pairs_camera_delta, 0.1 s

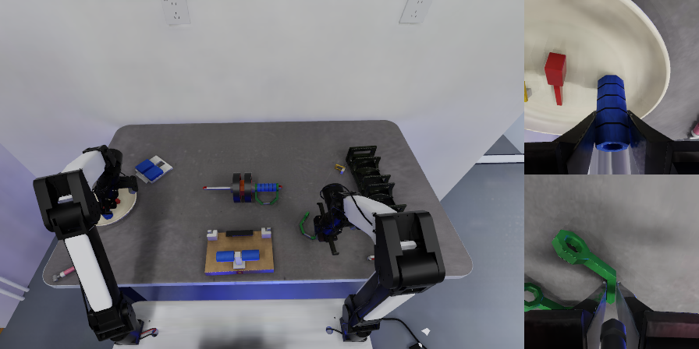R 186 208 864, -18 55 81, 13 83 -54, 7. L -553 119 896, -45 72 53, 41 69 -59, 28. Camera 815, 0 -64 -76

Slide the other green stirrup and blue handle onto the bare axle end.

R: position x=-6 y=-16 z=-18 rotation rx=+0.3 ry=-0.1 rz=-0.5 grip=-7 | L: position x=+0 y=+0 z=+0 rotation rx=-0.1 ry=+0.0 rz=+0.0 grip=-28
